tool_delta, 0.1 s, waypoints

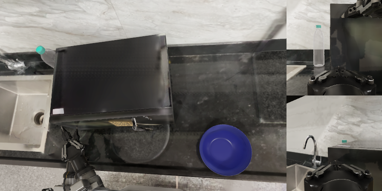R -418 675 87, -54 0 84, 84 0 54, 0. L -432 803 94, 1 -1 100, 100 0 -1, 0. Camera 885, -17 95 27, 98 17 0

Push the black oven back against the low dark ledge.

R498495508502500500500 L500496513500500500500
